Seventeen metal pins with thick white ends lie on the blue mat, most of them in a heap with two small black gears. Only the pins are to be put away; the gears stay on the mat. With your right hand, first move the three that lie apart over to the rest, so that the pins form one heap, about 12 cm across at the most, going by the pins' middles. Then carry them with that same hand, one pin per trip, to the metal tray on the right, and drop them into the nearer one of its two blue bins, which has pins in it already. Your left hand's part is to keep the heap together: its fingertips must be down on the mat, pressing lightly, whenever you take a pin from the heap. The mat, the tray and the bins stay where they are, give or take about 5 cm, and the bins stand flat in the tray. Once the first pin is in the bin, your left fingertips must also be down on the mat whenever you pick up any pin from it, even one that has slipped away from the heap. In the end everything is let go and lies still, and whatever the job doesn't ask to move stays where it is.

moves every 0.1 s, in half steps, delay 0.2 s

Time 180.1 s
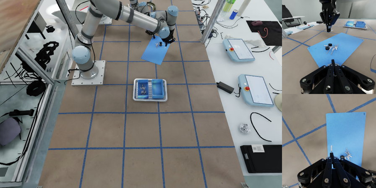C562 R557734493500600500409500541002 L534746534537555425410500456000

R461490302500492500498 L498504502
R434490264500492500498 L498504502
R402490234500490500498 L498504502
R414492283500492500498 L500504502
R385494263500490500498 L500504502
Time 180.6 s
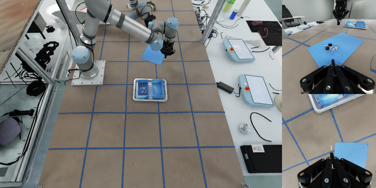C562 R550731453500600500407500536002 L534746534537555425410500456000

R360498265500488500498 L500504502
R383500316500490500498 L500504502
R363504314500490500498 L500504502
R351506328500490500498 L498504502
R339510336500490500498 L498504502
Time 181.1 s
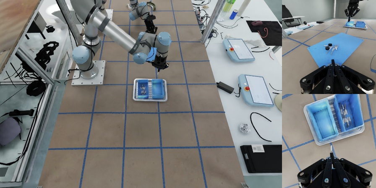C562 R535730422500600500405500531002 L534746534537555425410500456000

R342512355500492500498 L498504502
R361512383500492500498 L500504502
R393510417 L500504502
R428508448 L500504502
R458506472 L500504502
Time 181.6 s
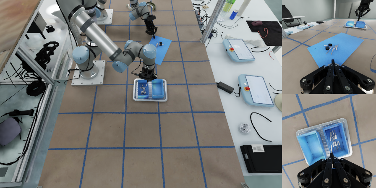C562 R513731398500600500404500527002 L534746534537555425410500456000

R476504485 L500504502
R489504494 L498504502
R494502497 L500504502
R496502497 L498504502
L500504502
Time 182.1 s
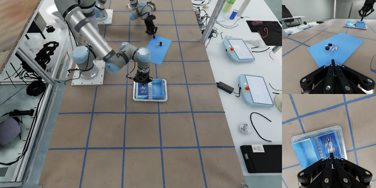C562 R506732394500600500403500525002 L534746534537555425410500456000

L500504502
L500504502
L500504502
L500504502
L498504502
L498504502
L498504502
R500512500 L500504502
R500522500 L500504502
R500530502 L500504502
R500536502 L500504502
R500536502 L498504502
R500534502 L498504502
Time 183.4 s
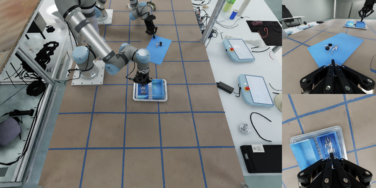C562 R506734393500600500403500525002 L534746534537555425410500456000

R500528502500500500516 L500504502
R500522502500500500516 L500504502
R500504500500500500516 L500504502
R502486500500500500516 L500504502
R502472500 L500504502
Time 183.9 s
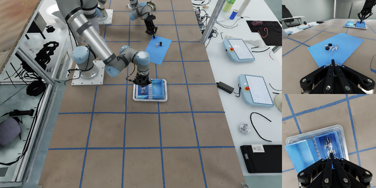C562 R506738393500600500403500525009 L534746534537555425410500456000

R502460500 L498504502
R502454500 L498504502
R502464500 L498504502
R502474500 L500504502
R502484500 L500504502
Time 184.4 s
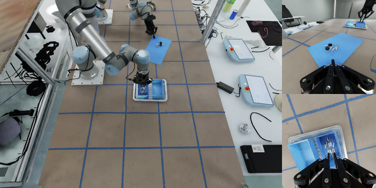C562 R505734393500600500403500525018 L534746534537555425410500456000

R502492500 L500504502
R502494500 L500504502
L500504502
L498504502
L498504502
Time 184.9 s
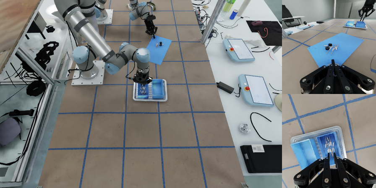C562 R506732393500600500403500525018 L534746534537555425410500456000

L498504502
L500504502
L500504502
L500504502
L500504502
R507502507 L500504502
R527500527500496500500 L498504502
R560500560500492502500 L498504502
R597502603500486502500 L498504502
R632504654500480502500 L500504502
R657508710500476502500 L500504502
R626508678500480500500 L500504502
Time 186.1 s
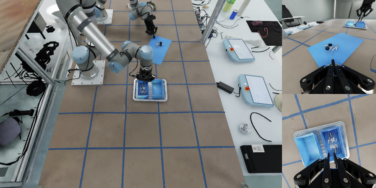C562 R512732400500600500403500522018 L534746534537555425410500456000

R630512721500478500500 L500504502
R626516767500476500500 L500504502
R596514721500480500500 L500504502
R590520773500478502500 L498504502
R560516706500484502500 L498504502
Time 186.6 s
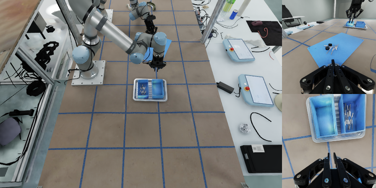C562 R535733435500600500400500510018 L534746534537555425410500456000

R552522758500480502500 L498504502
R535518698500484500500 L500504502
R525524751500480500500 L500504502
R508530790500478500500 L500504502
R501526740500482500500 L500504502
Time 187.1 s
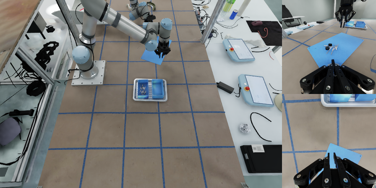C562 R544735469500600500400500500018 L534746534537555425410500456000

R483530759500482500500 L498504502
R468530750500482500500 L498504502
R461528733500484500500 L498504502
R461524690500488500500 L500504502
R470518629500492500500 L500504502
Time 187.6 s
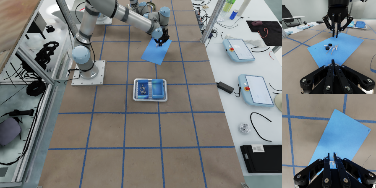C562 R543739508500600500400500490018 L534746534537555425410500456000

R480512576 L500504502
R489508539 L500504502
R495506517 L498504502
R497504508 L498504502
R500504502 L498504502
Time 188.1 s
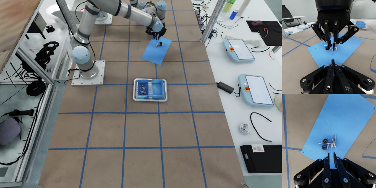C562 R539741524500600500401500487018 L534746534537555425410500456000

L500504502
R501502496 L500504502
R501500496 L500504502
R501500494 L500504502
R501500494 L498504502
R501500494 L498504502
R501500494 L498504502
R501500494 L500504502
R501500496 L500504502
R501506496500500500493 L500504502
R501510496500500500493 L500504502
R502514498500500500493 L498504502
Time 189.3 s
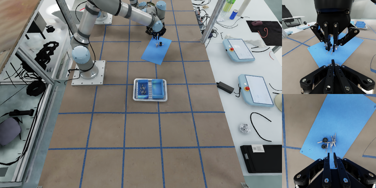C562 R539742525500600500401500487018 L534746534537555425410500456000

R500516498 L498504502
R500514498 L500504502
R500514498 L500504502
R500514500 L500504502
R500514500 L500504502
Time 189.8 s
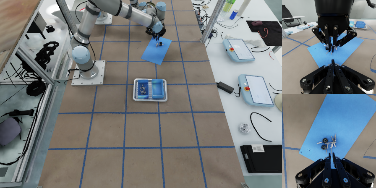C562 R539743525500600500401500486011 L534746534537555425410500456000

R500512500 L498504502
R500512500 L498504502
R500512500 L498504502
R500510500 L500504502
R500510500 L500504502
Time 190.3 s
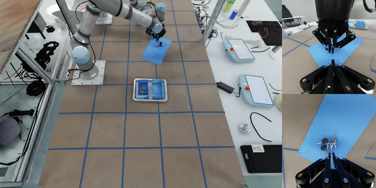C562 R539745525500600500401500486011 L534746534537555425410500456000

R500510500 L500504502
R500510500 L500504502
R500510500 L498504502
R500510500 L498504502
R500510500 L498504502
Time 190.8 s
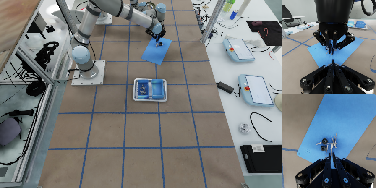C562 R539746525500600500401500486011 L534746534537555425410500456000

R500510500 L500504502
R500510500 L500504502
R500508500 L500504502
R502506500 L498504502
R502504500 L498504502
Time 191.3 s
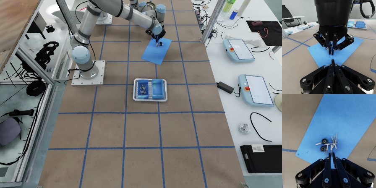C562 R539748525500600500401500486011 L534746534537555425410500456000

L498504502
L498504502
L500504502
L500504502
L500504502
L500504502
L498504502
L498504502
L498504502
L500504502
L500504502
R498500500500500500489 L500504502
R498500500500500500489 L500504502
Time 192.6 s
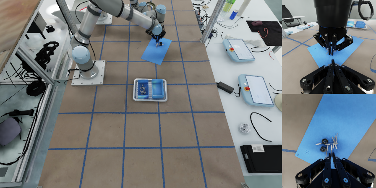C562 R539748525500600500401500487011 L534746534537555425410500456000

R498500500500500500489 L498504502
L498504502
L498504502
L500504502
L500504502
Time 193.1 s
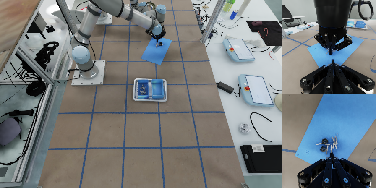C562 R539748525500600500401500487003 L534746534537555425410500456000

L500504502
L500504502
L498504502
L498504502
L498504502
L498504502
R498490500 L500504502
R498482500 L500504502
R498470500 L500504502
R500458500 L498504502
R502452500 L498504502
R502448500 L498504502
R502446500 L500504502
R502448500 L500504502
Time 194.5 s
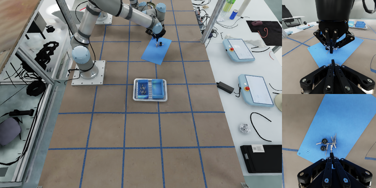C562 R539744524500600500401500487003 L534746534537555425410500456000

R502460500 L500504502
R502472500 L500504502
R502482500 L498504502
R502488500 L498504502
R502492500 L498504502
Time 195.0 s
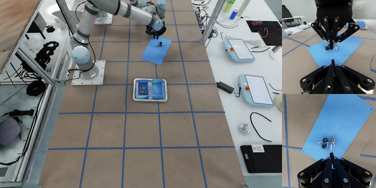C562 R539738524500600500401500487003 L534746534537555425410500456000

R502496502 L498504502
L500504502
L500504502
L500504502
L500504502
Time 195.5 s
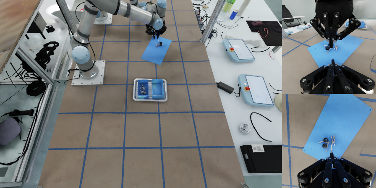C562 R539737525500600500401500487003 L534746534537555425410500456000

R498504500 L498504502
R498504500 L498504502
L498504502
R498504500 L498504502
R498504500 L500504502
L500504502
L500504502
R503500484 L498504502
R513496439500504500498 L498504502
R526490371500508500498 L500504502
R535480289500516500498 L500504502
R530472213500522500498 L500504502
R520476256500518500498 L498504502
R502474214500522500498 L498504502
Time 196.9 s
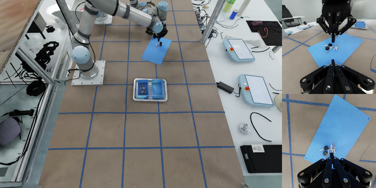C562 R542737511500600500401500490003 L534746534537555425410500456000

R494480287500516500498 L498504502
R471480238500520500498 L500504502
R472484300500516500498 L500504502
R444484250500520500498 L500504502
R410484215500526500498 L498504502
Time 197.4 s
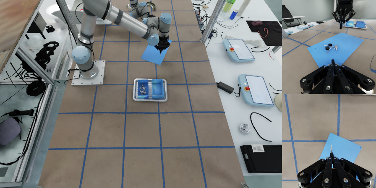C562 R542733469499600500400499501003 L534746534537555425410500456000

R421488266500522500498 L498504502
R390490248500524498498 L498504502
R368494254500526498498 L500504502
R389496309500520498498 L500504502
R375498316500520498498 L500504502
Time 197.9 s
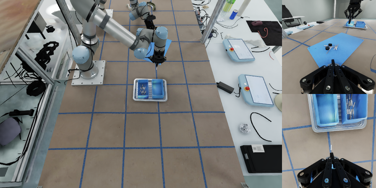C562 R531732435499600500401499511003 L534746534537555425410500456000

R373500340500520500498 L500504502
R377502360500518500498 L498504502
R398502392500516500498 L498504502
R428502428500510500498 L498504502
R457500459500506500498 L498504502
